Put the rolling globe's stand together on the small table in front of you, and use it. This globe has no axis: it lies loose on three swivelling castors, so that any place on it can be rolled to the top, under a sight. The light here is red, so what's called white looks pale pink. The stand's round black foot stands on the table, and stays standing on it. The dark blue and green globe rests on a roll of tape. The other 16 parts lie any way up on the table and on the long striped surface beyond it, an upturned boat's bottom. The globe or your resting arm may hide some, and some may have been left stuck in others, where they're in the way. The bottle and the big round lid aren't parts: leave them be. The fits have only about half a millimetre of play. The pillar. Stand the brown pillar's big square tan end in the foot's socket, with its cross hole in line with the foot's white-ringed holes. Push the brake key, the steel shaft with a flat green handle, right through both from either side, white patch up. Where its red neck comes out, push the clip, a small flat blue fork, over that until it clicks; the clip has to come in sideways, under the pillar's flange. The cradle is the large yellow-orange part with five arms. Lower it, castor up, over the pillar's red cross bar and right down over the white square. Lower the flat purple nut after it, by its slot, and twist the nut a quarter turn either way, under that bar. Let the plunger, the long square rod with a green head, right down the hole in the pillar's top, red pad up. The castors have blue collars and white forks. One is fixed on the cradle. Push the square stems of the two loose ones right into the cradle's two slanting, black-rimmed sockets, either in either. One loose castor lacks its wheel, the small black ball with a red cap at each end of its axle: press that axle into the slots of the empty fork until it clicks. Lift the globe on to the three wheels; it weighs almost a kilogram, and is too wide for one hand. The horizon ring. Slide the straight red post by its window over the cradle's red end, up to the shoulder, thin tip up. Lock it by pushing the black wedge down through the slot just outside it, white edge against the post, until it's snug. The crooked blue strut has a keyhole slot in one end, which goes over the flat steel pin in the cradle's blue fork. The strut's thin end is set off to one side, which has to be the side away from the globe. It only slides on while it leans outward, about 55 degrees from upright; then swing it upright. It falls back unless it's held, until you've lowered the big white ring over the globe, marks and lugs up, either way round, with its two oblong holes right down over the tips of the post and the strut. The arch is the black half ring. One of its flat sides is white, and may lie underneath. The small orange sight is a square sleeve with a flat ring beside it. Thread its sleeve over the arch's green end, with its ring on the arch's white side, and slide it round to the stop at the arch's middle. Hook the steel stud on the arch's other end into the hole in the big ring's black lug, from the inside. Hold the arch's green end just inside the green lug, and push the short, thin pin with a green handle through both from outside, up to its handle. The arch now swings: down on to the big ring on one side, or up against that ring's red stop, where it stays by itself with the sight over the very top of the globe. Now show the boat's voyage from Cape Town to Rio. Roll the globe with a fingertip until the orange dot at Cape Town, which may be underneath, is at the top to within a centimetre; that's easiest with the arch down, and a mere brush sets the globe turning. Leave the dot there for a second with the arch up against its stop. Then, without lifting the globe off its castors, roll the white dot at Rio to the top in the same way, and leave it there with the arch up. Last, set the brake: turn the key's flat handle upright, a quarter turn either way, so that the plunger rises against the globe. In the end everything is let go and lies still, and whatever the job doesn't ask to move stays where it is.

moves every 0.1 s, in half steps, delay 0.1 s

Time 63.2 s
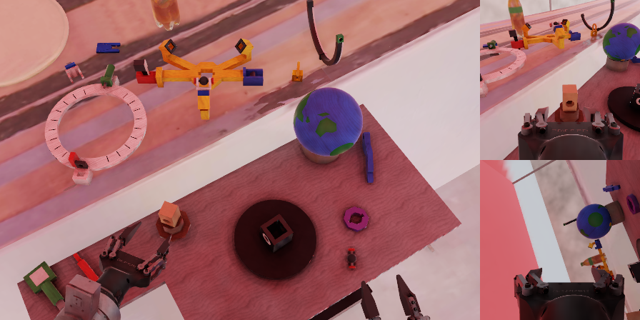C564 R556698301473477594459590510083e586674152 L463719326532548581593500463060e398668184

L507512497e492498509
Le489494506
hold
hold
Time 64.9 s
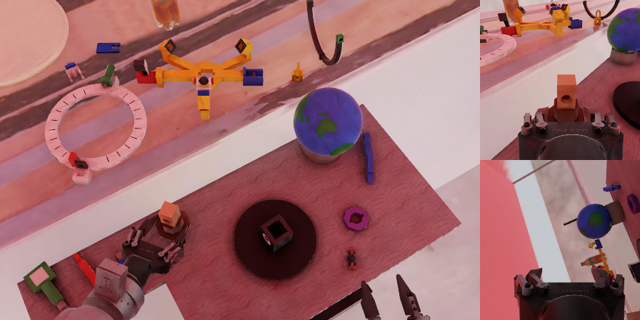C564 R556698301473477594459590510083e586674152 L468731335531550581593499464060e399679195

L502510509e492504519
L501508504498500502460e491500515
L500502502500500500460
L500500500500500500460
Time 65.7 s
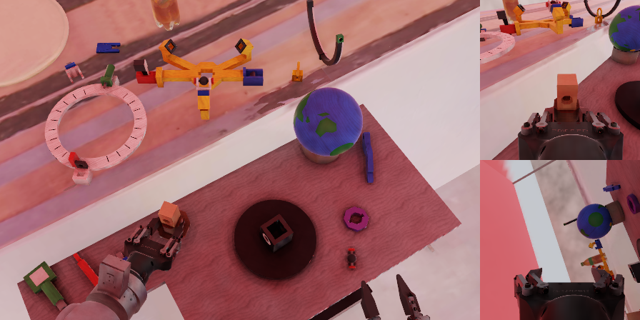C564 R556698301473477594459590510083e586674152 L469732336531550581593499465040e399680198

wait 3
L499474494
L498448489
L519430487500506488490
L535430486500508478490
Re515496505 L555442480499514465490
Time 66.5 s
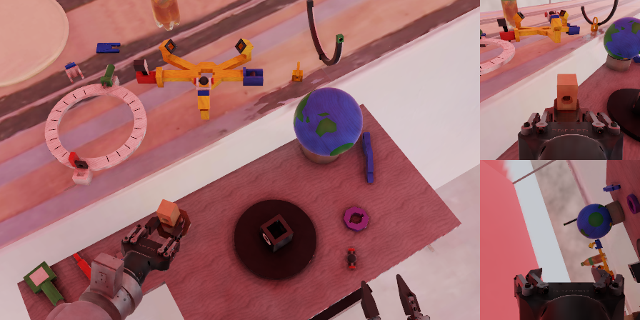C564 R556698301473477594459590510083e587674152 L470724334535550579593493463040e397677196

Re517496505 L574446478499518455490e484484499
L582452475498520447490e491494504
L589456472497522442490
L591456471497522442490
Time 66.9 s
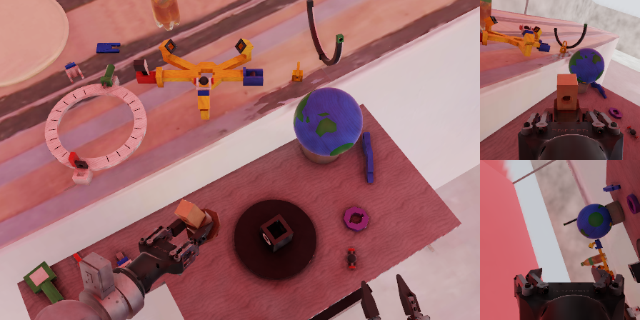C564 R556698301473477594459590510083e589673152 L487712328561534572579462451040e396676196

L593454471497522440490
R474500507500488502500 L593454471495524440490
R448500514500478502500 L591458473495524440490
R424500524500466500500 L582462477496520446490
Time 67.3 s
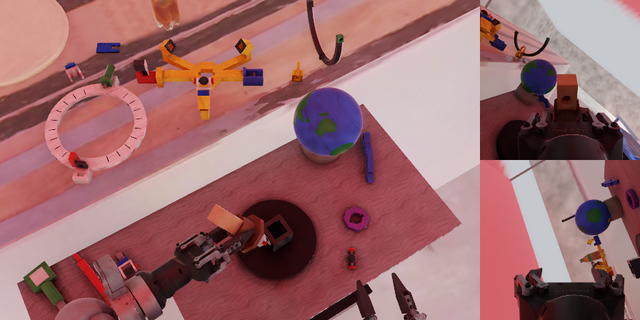C564 R553698302469477592457590508083e591674155 L506702322581504559546433441040e401682199

R409502527500460500500e558530570 L576470478495518452490
R413500528502462500500e562528579 L556478484497514465490
R416504522500462500500 L543484488497510475490
R435504518500470500500 L521492496498504487490
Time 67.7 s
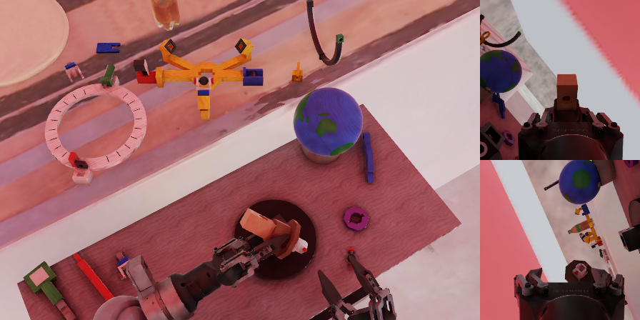C564 R538698306449477583456590498083e599679165 L519695318585481549518423439040e410690204

R454500516500480500500 L509496498
R476502508500490500500e531500539
R491500502e530494524 L500496500
R496506497 L500496500
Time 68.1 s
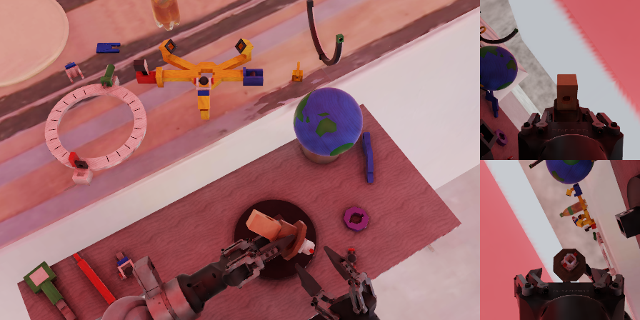C564 R528698309437476574456590491083e604683175 L522695317585477548513421440040e412692205

R498504500 L500496500
hold
hold
hold
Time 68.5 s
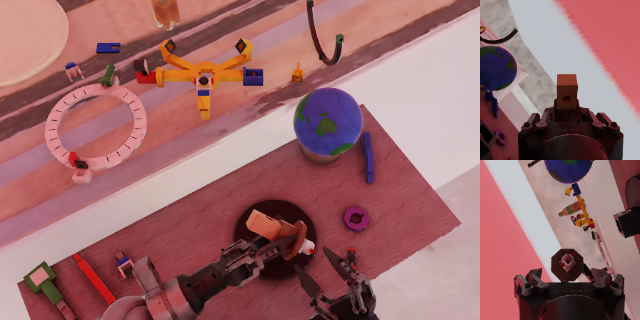C564 R528698309436477574457590491083e605682177 L522695317585477548513421440040e412692205

hold
R488496512
R477492522
R477488524e512508533
R482490519502500498500e520502532
R486494509
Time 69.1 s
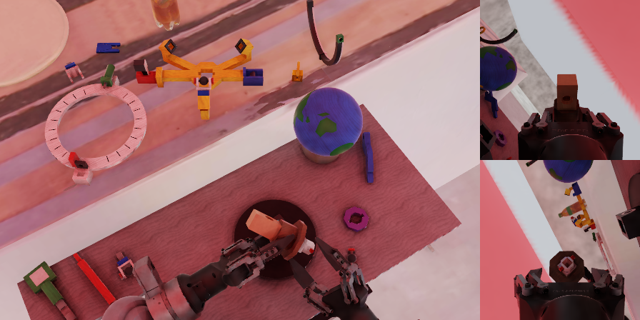C564 R524697313437477574457590491083e605684180 L522695317584477548513421440040e412692205

R488496508
R490496508
R490496510e514498521
R492496511e520496524
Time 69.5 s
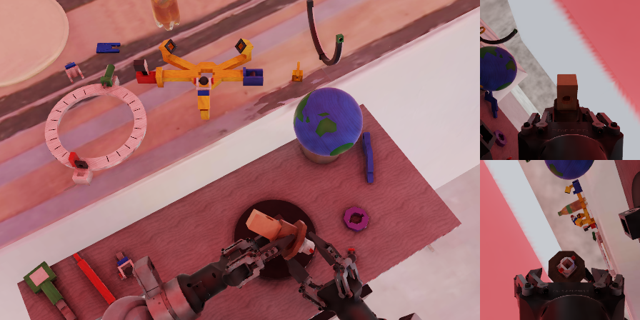C564 R522697315436477574458590492083e606685183 L522695317584477548513421440040e412692205

R490496508
R493498507
R493498507
R495498503500500500460
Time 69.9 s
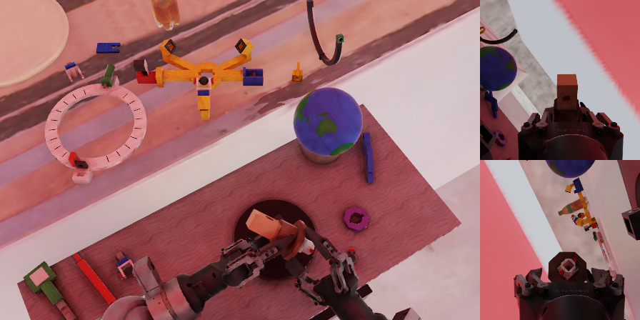C564 R521696316436477573458590492083e608685186 L522695317584477548513421440040e412692205

R500500502500500500460e509496508
R500500500500500500460e509496506
R500500500500500500460
R500500500500500500460
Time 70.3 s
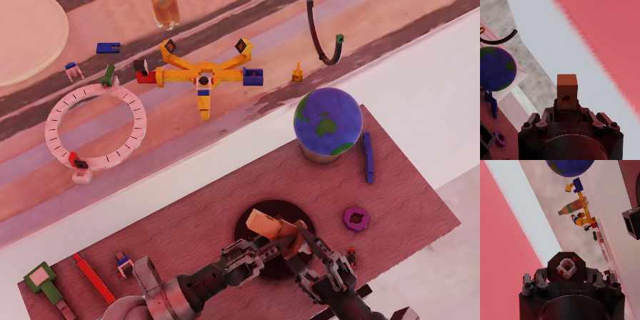C564 R520696317436477573458590492064e609685187 L522694317584476548513421440040e412692205

R502500500500500500460
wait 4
L500500500500500500515
L500500500500500500515
L500500500500500500513
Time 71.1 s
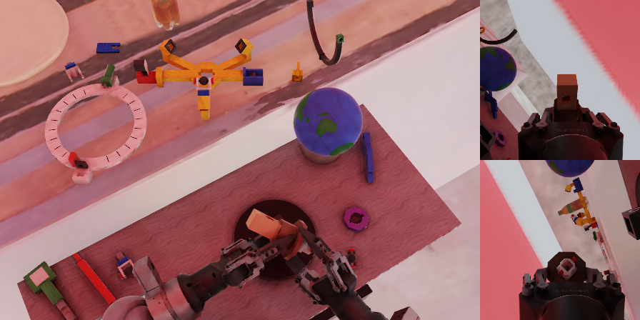C564 R520696317436477573458590492064e609685187 L522694317584476548513421440040e412692205

hold
hold
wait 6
L476508487
L452514472
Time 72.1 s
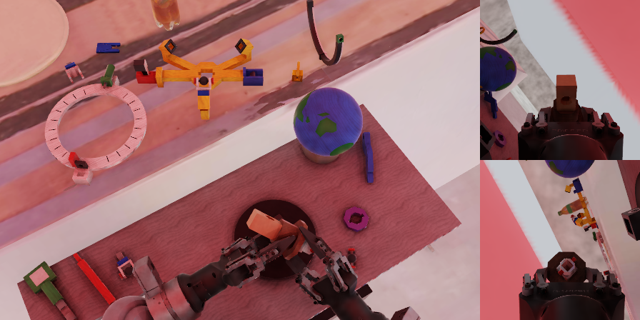C564 R521696317436477573458590492064e609685187 L521694317584476548512421439053e411691204

L434526465499500504500
L430528462501502506500
L443540470500504518500
L459552482500506531500
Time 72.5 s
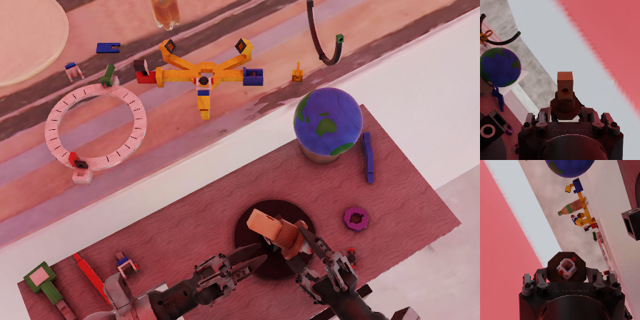C564 R521696317436477573458590492064e609685187 L510698310585477547513422439053e405685200

L472562486502512543500
L478568490502514551500
L477574491503516558500
L478578488504518562500
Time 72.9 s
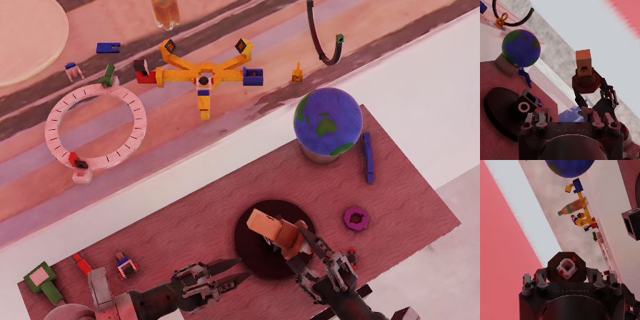C564 R521696317436477573458590492064e609685187 L504712307591504541531428437053e393677202

L478570490503516556500
L483558491503514547500e470480539
L489544492503510537500
L493530495503508527500
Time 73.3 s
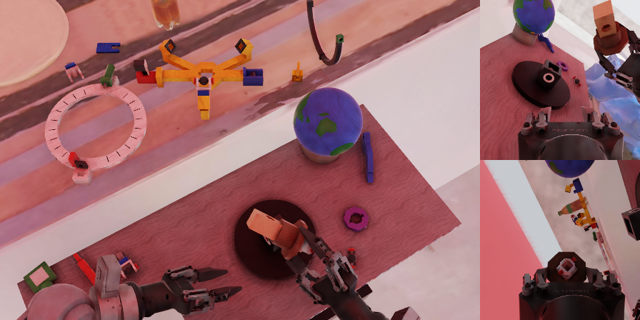C564 R521696317436477573458590492064e609685187 L498729305585542531551448432053e384670211

L497516495502506513500
L500504498e489490516
Le490492510
hold
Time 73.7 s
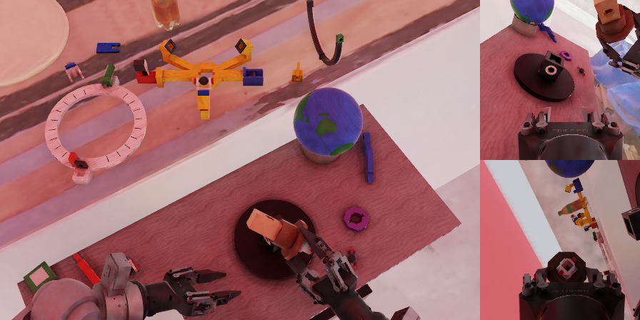C564 R521696317436477573458590492064e609685187 L498731304582549528553453429053e382669214

hold
hold
R498500502508492489490
R495500505514484478490
R500506512523478468490
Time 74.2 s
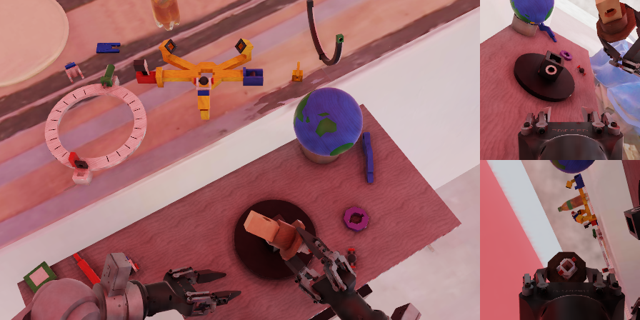C564 R520696316434477571460591493064e610685188 L498731304582549528553453429053e381669214

R498508512528474461490
R501510516531472457490e555470582
R501508516533472456490e558462591
R501510516533470454490
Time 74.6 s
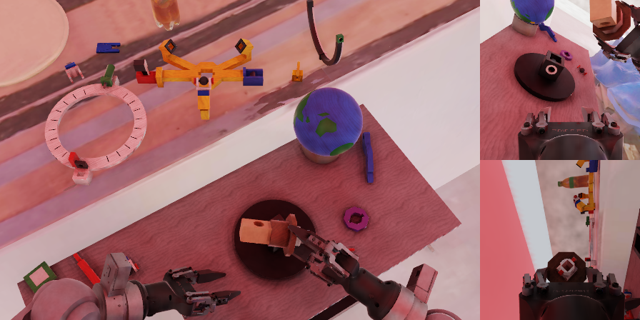C564 R518696319415486551489599509064e618681203 L498732304582549529553453429053e381669215

R499508514533470454490
R500506518533470454490
R500504518533470456490e534452588
R500502518535470456490e533444590
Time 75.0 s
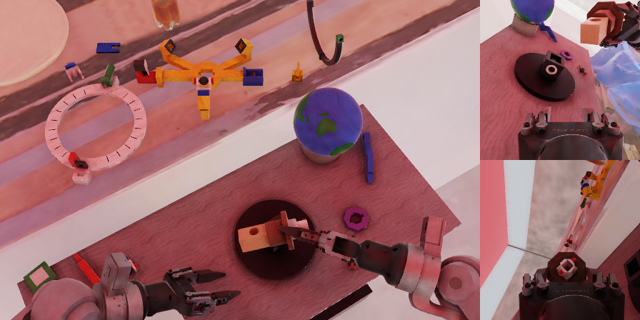C564 R517698320405504531514594531064e624676216 L498732304582549529553453429053e381669215

R503506517535470454490
R501506516533470454490
R499502518533470456490
R497500516533468456490
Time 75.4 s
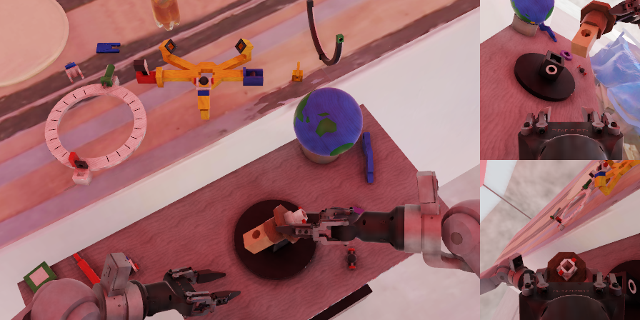C564 R517699323406533512533573560064e629664235 L498732304582549529553453429053e381669215

R497504516533468454490
R497502514535468454490
R498502512535468456490
R496502511533468456490
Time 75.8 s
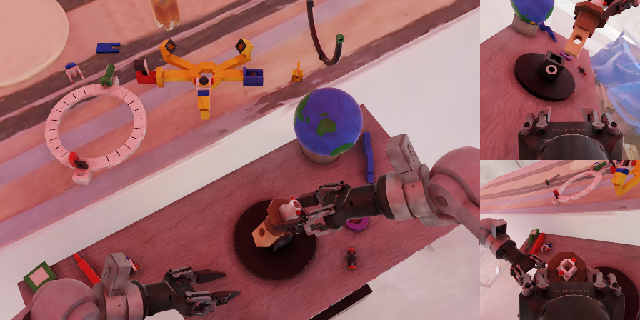C564 R516700326420560504536543583064e631647252 L498732304582549529553453429053e381669215

R495502513533468456490e481388576
R497502514530472459490
R502504511528474463490
R501514506522480472490
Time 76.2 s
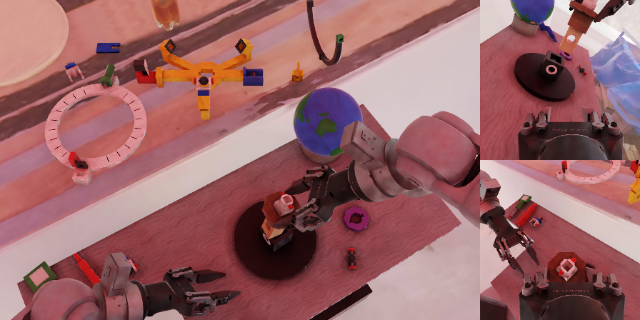C564 R516701329440580505526513596064e627629266 L498732304582549529553453429053e381669215

R499518506516486479490
R502534502509492487490e481462523
R502538502503496494490e484470517
R506528501
